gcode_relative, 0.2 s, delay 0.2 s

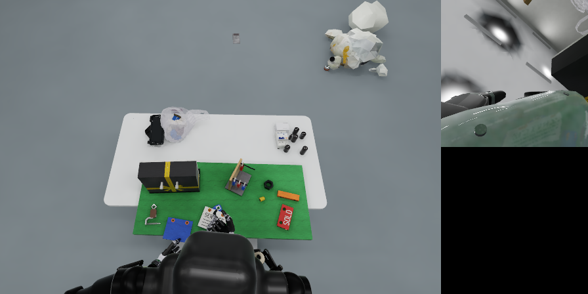R 285 -14 226, 91 8 41, 20 78 -60, 24, tips -56 114 185, -63 164 203, -63 120 151, -83 124 141, -103 129 132. L 185 175 33, 92 -38 0, 0 0 -100, 7, tips 36 121 187, 38 166 197, 43 126 146, 64 131 139, 85 135 132. Camera 34 -18 1286, 47 1 -88, 4 -100 1

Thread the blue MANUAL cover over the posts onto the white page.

T1 G91 G1 X-0.6 Y0.2 Z0.1 A0.0 B0.0 C0.0 S29.8
T2 G91 G1 X0.0 Y0.0 Z0.0 A0.0 B0.0 C0.0 S0.0
